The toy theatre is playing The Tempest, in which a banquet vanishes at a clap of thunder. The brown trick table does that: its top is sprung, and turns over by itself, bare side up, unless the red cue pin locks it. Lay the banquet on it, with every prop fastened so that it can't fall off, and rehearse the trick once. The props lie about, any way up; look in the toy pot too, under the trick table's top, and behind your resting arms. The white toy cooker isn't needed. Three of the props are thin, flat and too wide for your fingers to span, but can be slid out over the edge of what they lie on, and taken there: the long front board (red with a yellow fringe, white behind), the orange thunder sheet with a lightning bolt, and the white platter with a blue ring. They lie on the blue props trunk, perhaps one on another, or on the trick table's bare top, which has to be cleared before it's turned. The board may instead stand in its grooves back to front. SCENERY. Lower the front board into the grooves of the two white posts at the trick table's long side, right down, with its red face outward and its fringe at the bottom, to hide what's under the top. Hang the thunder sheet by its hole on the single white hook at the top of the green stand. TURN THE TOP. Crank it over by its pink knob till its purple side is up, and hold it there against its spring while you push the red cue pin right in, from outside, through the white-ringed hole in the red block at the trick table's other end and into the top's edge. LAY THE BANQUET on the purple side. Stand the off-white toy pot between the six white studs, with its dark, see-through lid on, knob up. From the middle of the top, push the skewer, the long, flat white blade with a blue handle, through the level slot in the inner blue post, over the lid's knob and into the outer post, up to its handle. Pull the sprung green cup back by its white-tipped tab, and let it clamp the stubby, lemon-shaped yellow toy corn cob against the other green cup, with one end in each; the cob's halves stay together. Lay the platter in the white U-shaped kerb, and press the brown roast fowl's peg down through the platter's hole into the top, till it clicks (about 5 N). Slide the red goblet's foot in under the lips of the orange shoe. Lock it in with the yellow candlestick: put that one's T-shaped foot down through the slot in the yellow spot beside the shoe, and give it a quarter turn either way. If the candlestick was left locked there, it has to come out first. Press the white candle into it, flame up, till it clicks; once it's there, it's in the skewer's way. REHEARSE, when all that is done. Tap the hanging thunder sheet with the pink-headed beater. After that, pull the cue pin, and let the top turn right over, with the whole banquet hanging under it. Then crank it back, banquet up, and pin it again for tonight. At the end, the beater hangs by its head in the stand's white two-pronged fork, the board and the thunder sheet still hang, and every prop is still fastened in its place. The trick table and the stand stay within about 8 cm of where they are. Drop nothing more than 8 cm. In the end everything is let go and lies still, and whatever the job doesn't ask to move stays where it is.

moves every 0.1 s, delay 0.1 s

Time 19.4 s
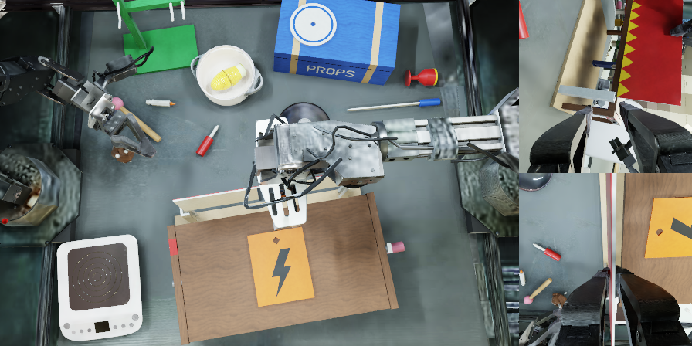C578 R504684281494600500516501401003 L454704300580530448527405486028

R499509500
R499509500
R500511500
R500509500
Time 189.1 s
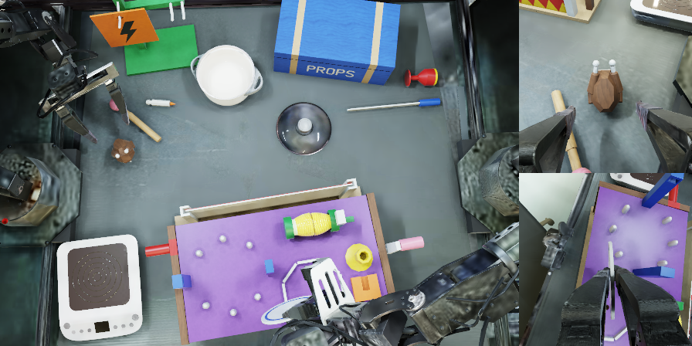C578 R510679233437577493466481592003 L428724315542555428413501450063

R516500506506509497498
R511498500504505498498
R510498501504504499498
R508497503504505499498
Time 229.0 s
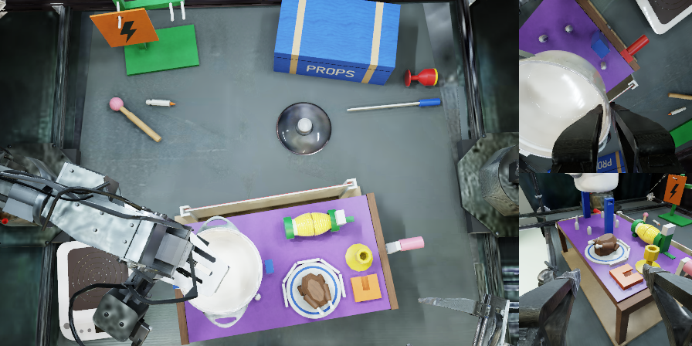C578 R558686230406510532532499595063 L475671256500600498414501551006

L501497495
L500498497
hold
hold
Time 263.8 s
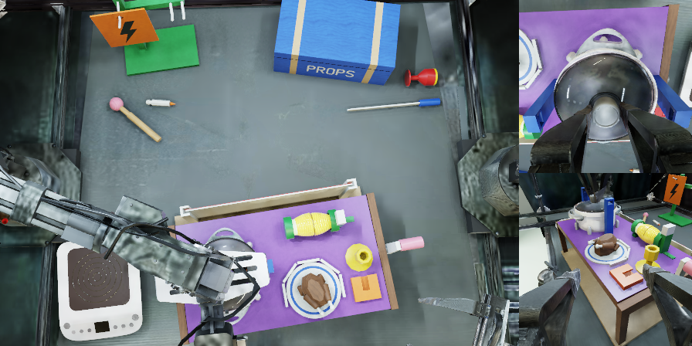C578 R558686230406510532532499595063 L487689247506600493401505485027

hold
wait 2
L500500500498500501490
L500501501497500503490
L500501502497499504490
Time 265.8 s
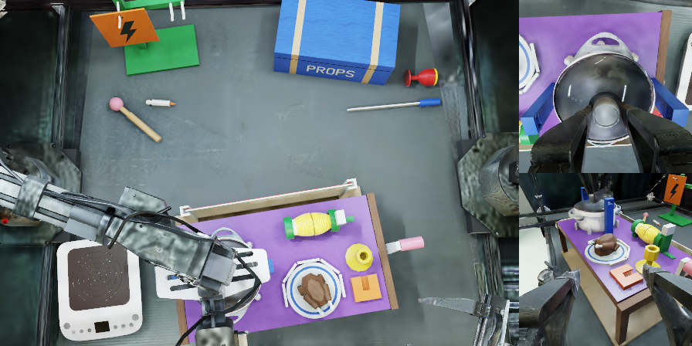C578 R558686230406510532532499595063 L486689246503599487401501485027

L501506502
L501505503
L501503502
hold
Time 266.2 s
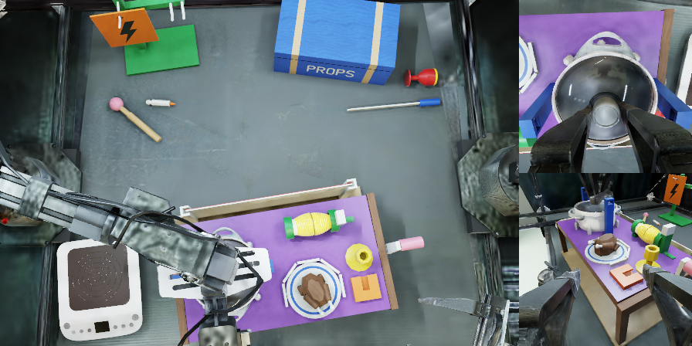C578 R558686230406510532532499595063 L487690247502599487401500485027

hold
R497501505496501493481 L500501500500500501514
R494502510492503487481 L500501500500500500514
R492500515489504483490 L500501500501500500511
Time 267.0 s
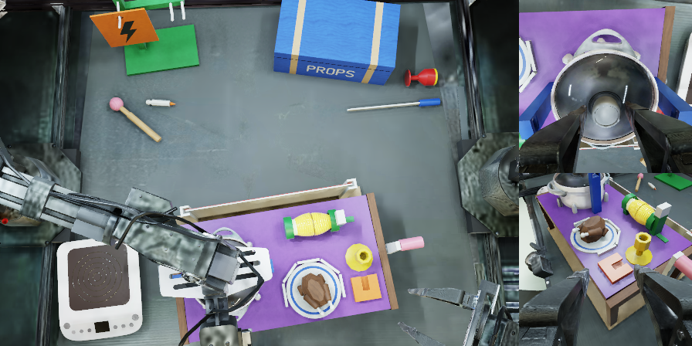C578 R555687236414539535538501593044 L486690247501599488401499485039

R491499513487505482500 L501463503
R491498513487505483500 L501471502
R491498513487505483500 L501482500
R491498512487505483500 L501489499
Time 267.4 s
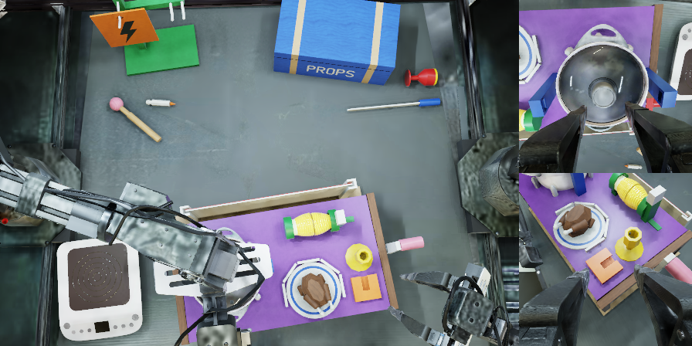C578 R552688242428561534544502590044 L486683248500599489401498485039

R491497512487505483500 L501490499
R491497511487505483500 L501491499
R491496510487505484500 L501491498
R490496509488505485500 L501492499
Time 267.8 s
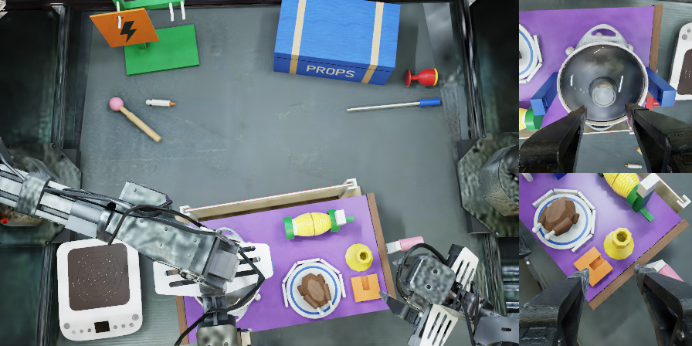C578 R550688248449581528550502586044 L486683248500599489401499485039

R491496508489505487500 L500493499
R492496506491504490500 L500495499
R494497502494502494500 L500498500
R494497501494502495500
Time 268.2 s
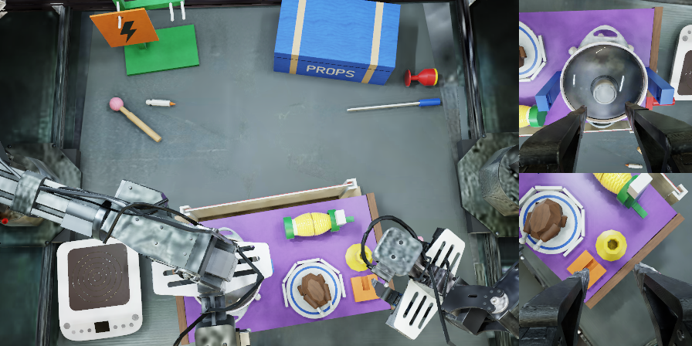C578 R548688251461589523555502584044 L487681248502599488401500485039

R494498502494502494500
R492498504494503493500
R492500505494503492500
R493499502496502494500
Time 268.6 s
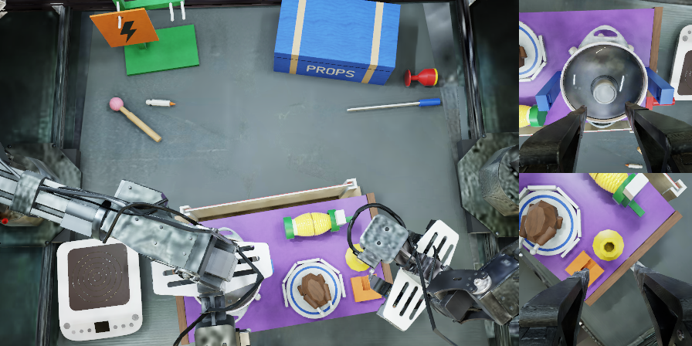C578 R547687253471594518557502582044 L487681248502599488401500485039

R495500499497501497500
R496500498
R496500497
R495499497
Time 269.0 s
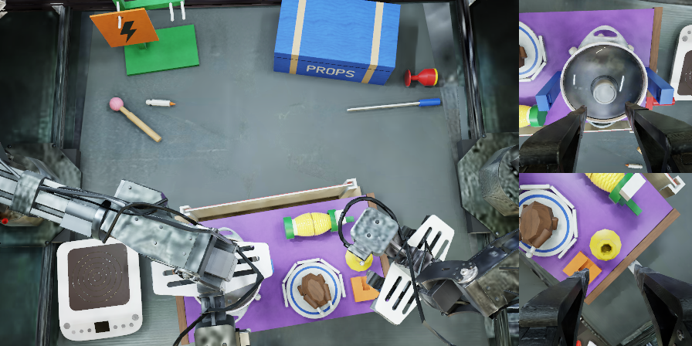C578 R547687253474595517558501582044 L487681248502599488401500485039

R495499498
R496499499
R498500499
hold
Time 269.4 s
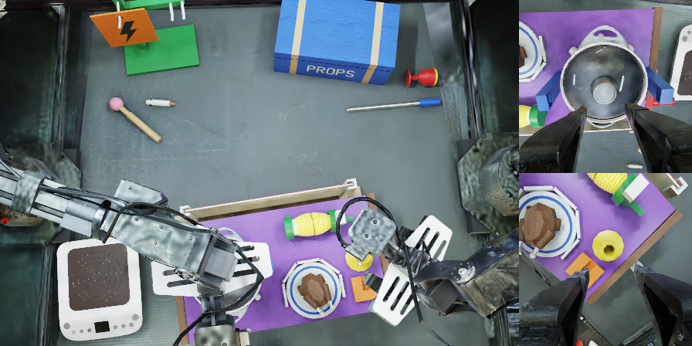C578 R546687253474595517558502582044 L487681248502599488401500485039

hold
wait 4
R497509503
R495515504
R495518505
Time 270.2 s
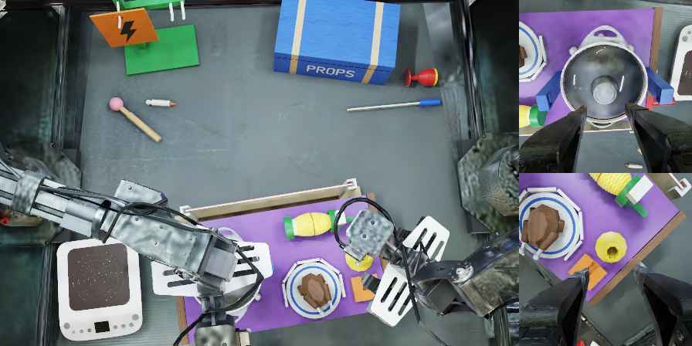C578 R545688253473595516558503582044 L487681248502599488401500485039

R498519506
R499517505
R500514505
R500513505502499499500
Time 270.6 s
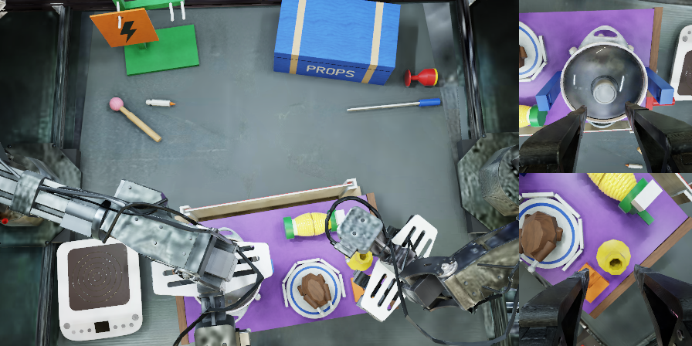C578 R543693254473595515558503581044 L487681248502599488401500485039

R501510504
R501509504
R501510504
R501511504
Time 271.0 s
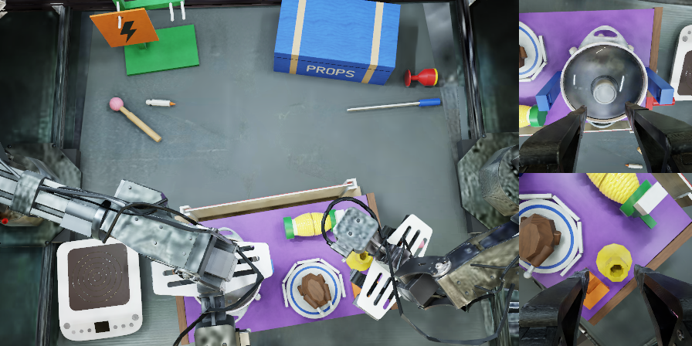C578 R542695254473595516557503582044 L487681248502599488401500485039

R502509504
R502507504
R502505503
R503504503
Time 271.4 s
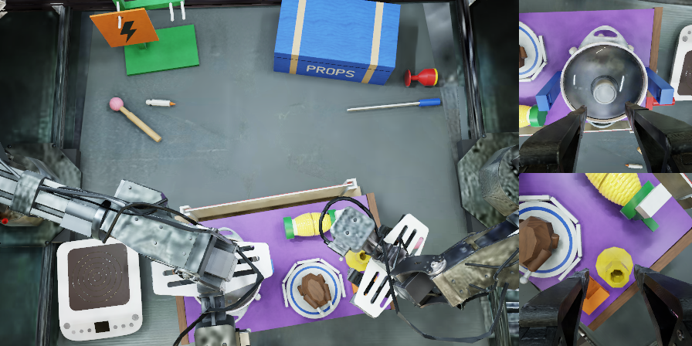C578 R541697255473595516557503582044 L487681248502599488401500485039

R503503503
R503503502
R502502502
R502502501
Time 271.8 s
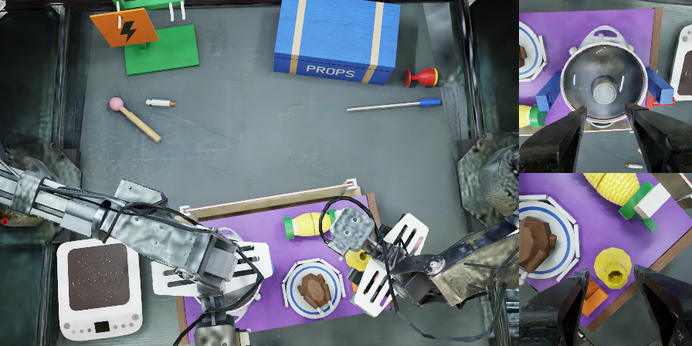C578 R542698255473595517557502582044 L487681248502599488401500485039

hold
hold
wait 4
R501500500500500500460
R501500500500500500460
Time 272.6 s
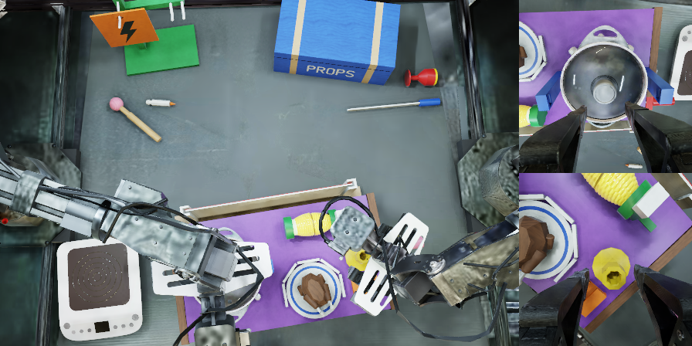C578 R542698255473595517557501582037 L487681248502599488401500485039

R500500500500500500470
R500500500500500500478
R500499499499500500478
R501500499500500500478
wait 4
R500499500500492500490
R499499500500484500490
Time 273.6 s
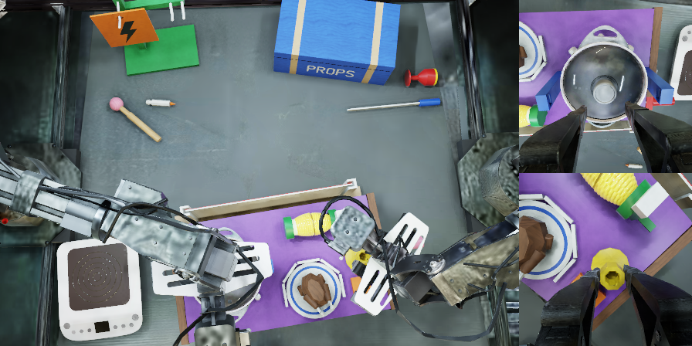C578 R542698255473595517556501583023 L487681248502599488401500485039

R500499499499479501490
R500500499499478501490
R499499499499478501490
R500499500499478501490
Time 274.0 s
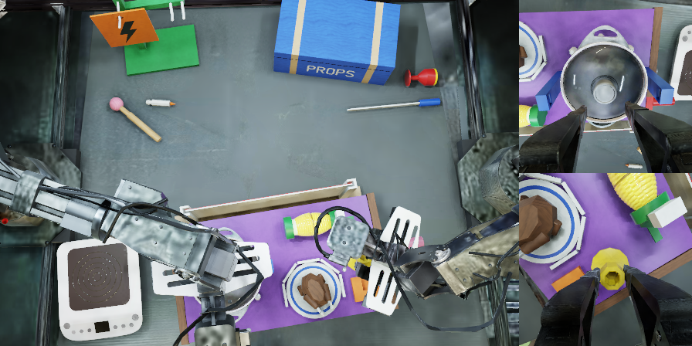C578 R542698255470595510532500595023 L487681248502599488401500485039

R500500500499479501490
R500499499499479501490
R500500500499479501490
R500500500499479501490
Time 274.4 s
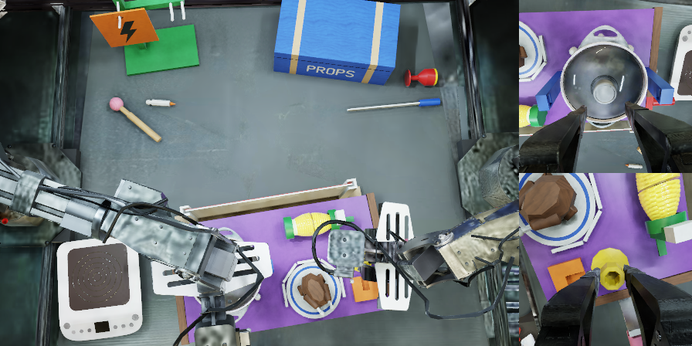C578 R542698255468595501504501600023 L487681248502599488401500485039

R500500500499479501490
R500499500498479501490
R500500500498479500490
R500499500499479500490
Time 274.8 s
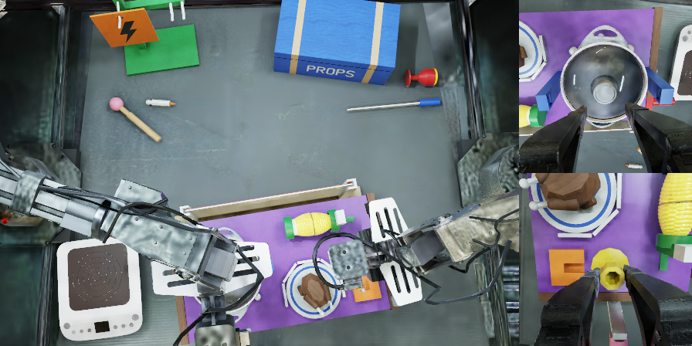C578 R542698255468594491475501597023 L487681248502599488401500485039

R500499500499480501490
R500500500499480501490
R500500500498480501490
R500499501499479500490
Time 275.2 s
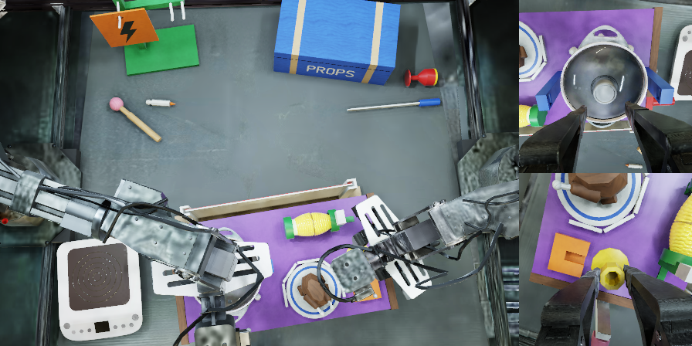C578 R542698254472594481446501584023 L487681248502599488401500485039

R500500501499479500490
R500500501499480500490
R499500501499481499490
R499500501499482499490
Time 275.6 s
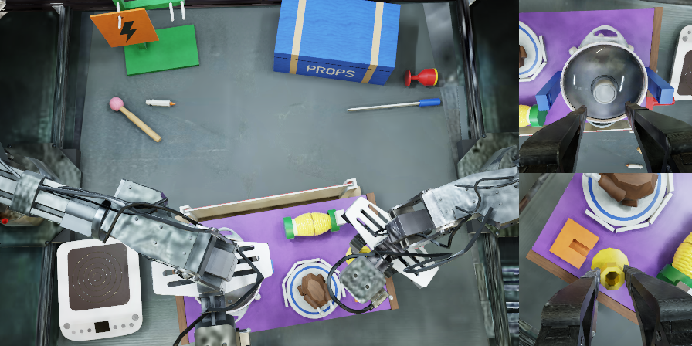C578 R542698254476594475426500568023 L487681248502599488401500485039

R499500501499489499490
R498500502499495499490
R498500502
R497499502
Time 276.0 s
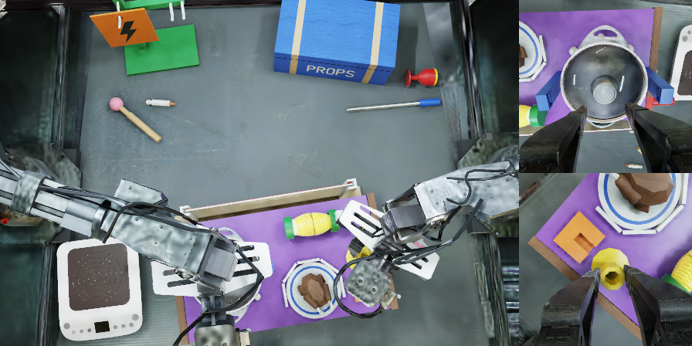C578 R542698254480594471418500557023 L487681248502599488401500485039

R498500502
R498500502
R498500502
R498500501
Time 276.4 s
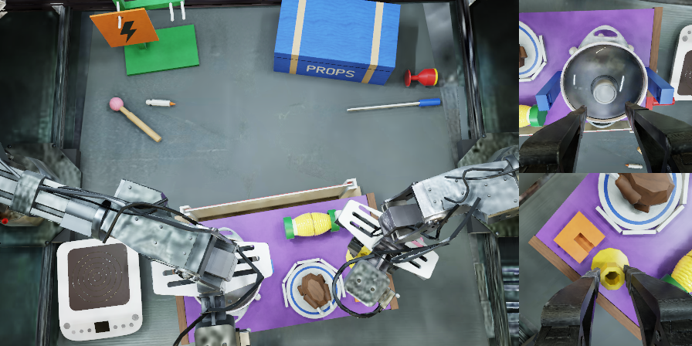C578 R542698254481594471418501557023 L487681248502599488401500485039

R498500502
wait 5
R499497500
R499494500
R500493500
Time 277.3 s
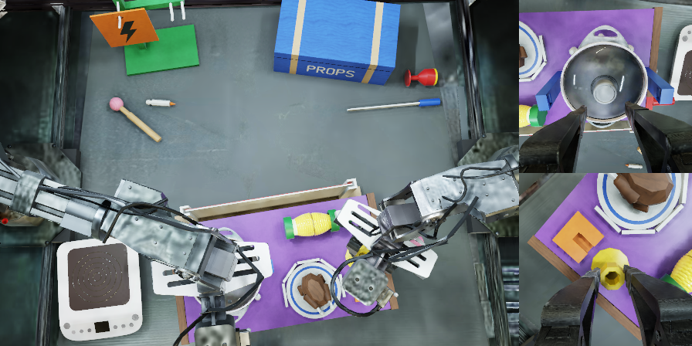C578 R542698254482594471418502557023 L487681248502599488401500485039

R500491500
R500500500500500500490
R500500500
hold
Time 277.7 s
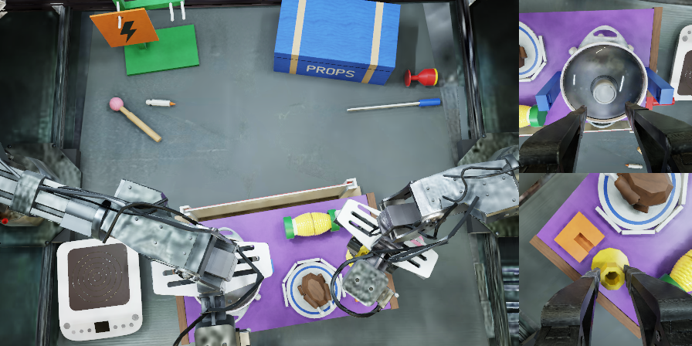C578 R542697254482594471417502556023 L487681248502599488401500485039

hold
R501500500
R502500499
R502497499
R501495500
R501492499
R501489499
R501488499
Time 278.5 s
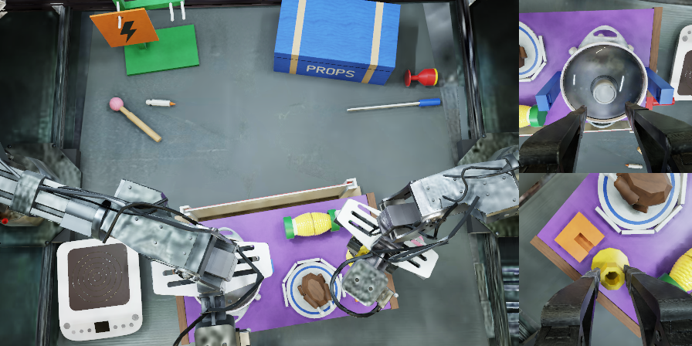C578 R542697254483594471418502557023 L487681248502599488401500485039

R501487499
R501490499
R499490496
R500492495
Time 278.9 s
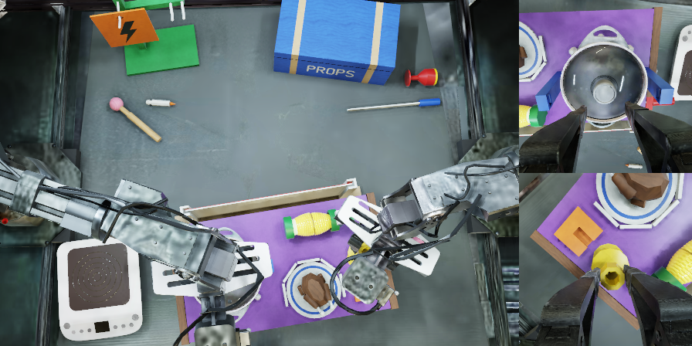C578 R542695256484595473418503557023 L487681248502599488401500485039

R500492494
R500492494
R500492494
R500494494
R500496496
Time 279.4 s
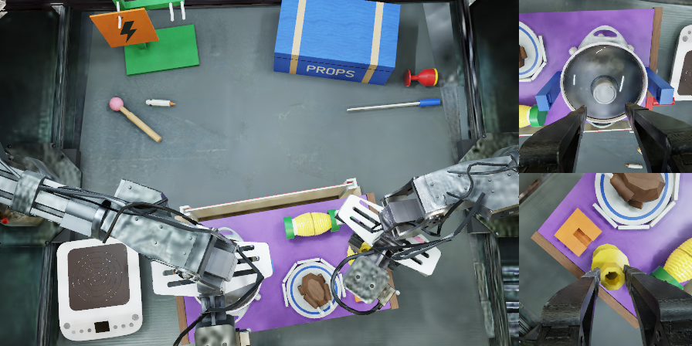C578 R542694255483594472418502557023 L487681248502599488401500485039

R501498496
R501499498
hold
hold
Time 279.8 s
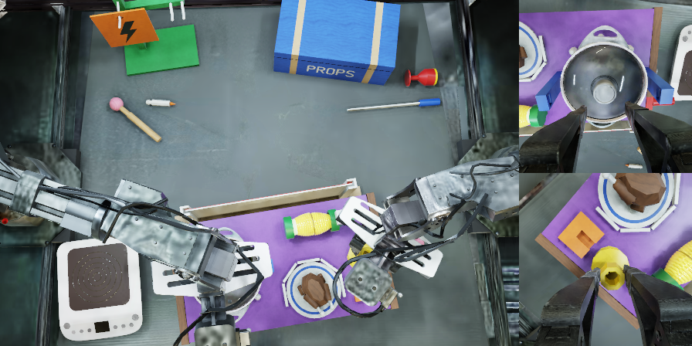C578 R542693254482594471418502557023 L487681248502599488401500485039

hold
R500485501
R500471503501499500490
R500462518505495498490
R501461531509492497490
R500477543510490495490
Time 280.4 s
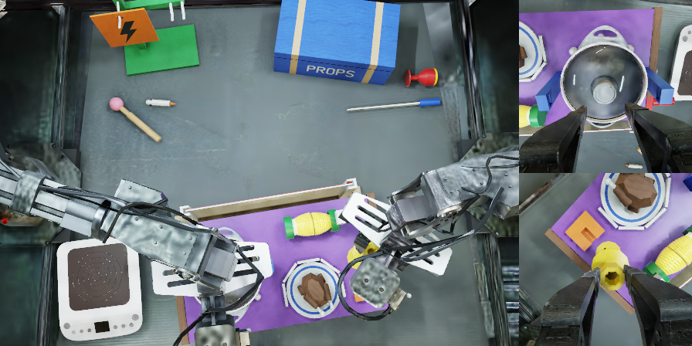C578 R543683256485595473415501553023 L487681248502599488401500485039

R500493547510489494490
R500503541509491494490
R500512539508491493490
R500518539507490492490
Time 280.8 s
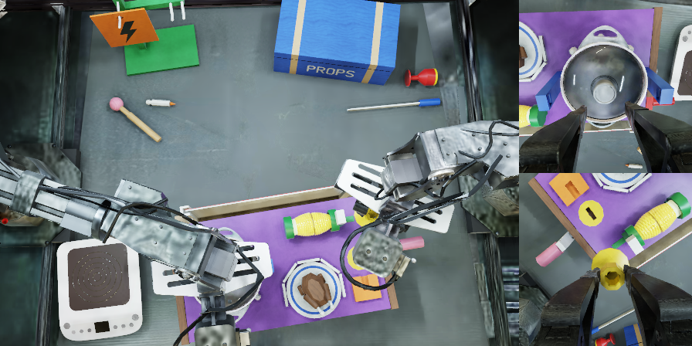C578 R543678270492598482409500541023 L487681248502599488401500485039

R500521540507491491490
R500525539505491490490
R501528537504491490490
R501529538504491491490
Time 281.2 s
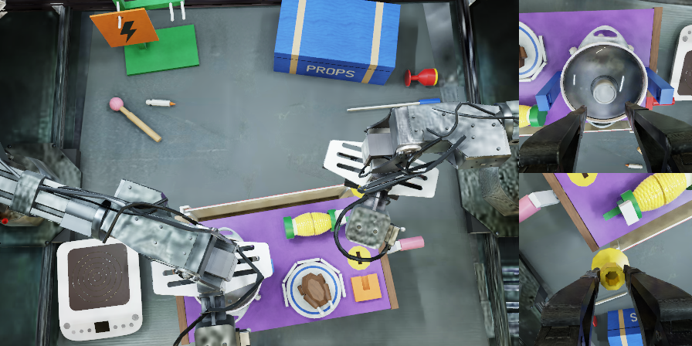C578 R542684283502599489404505529023 L487681248502599488401500485039

R502532536503491491490
R504536535502491490490
R505538533501492489490
R506540532501493489490
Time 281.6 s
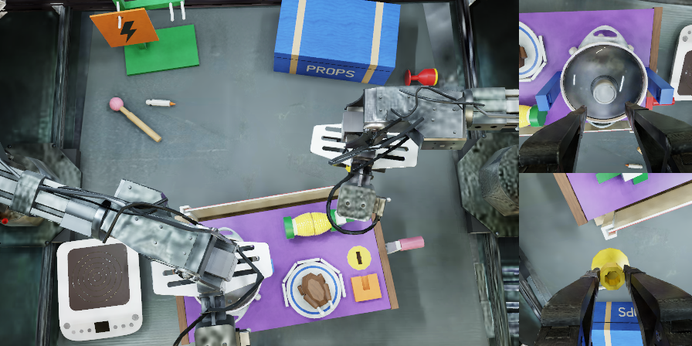C578 R541693294511599492402512517023 L487681248502599488401500485039

R507541529500493490490
R507542528500493490490
R507543524499494491490
R508543520499495492490
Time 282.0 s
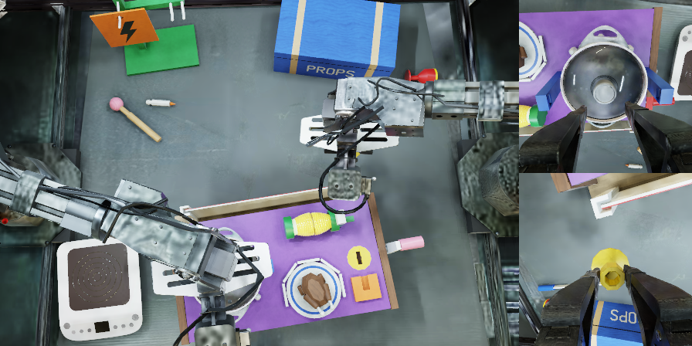C578 R540705303520598494402520508023 L487681248502599488401500485039

R508540516499496493490
R508532513499497494490
R508528509499498495490
R508525507500498496490
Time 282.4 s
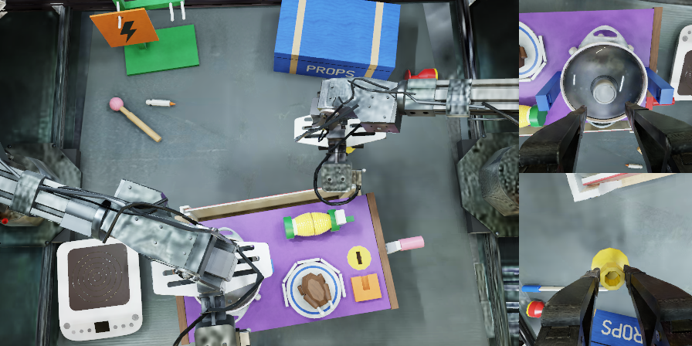C578 R540716308524597494403524504023 L487681248502599488401500485039

R509523506500499496490
R510520505499499496490
R509517505499499496490
R510514504499499496490
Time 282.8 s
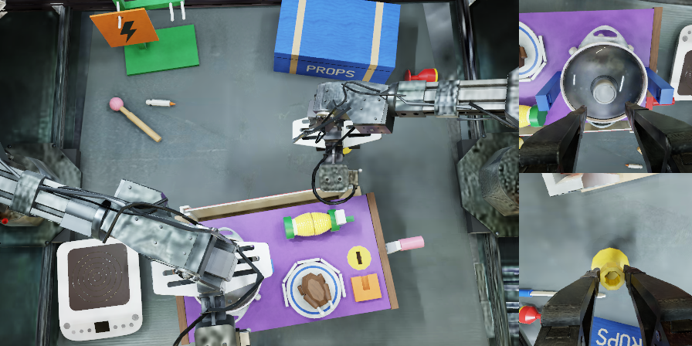C578 R540722309524597495403525503023 L487681248502599488401500485039

R509513503500499496490
R509514503500500496490
R509515503500500497490
R510515502499500496490
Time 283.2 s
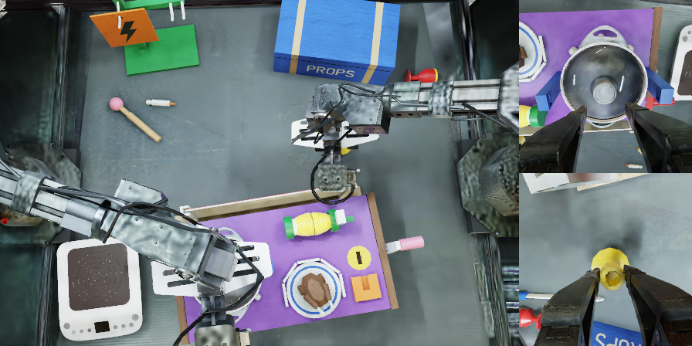C578 R540724309525597495403525502023 L487681248502599488401500485039

R510511502499500496490
R510508502500500497490
R509506502
R509505502500500497490
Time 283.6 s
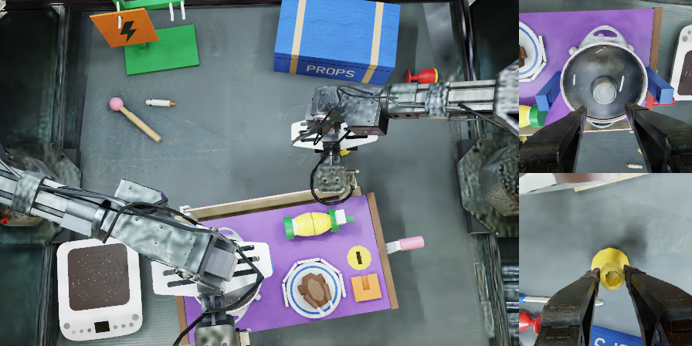C578 R540726309525597495403525502023 L487681248502599488401500485039

R510505502499500496490
R510505502499500497490
R508505502
R505503502
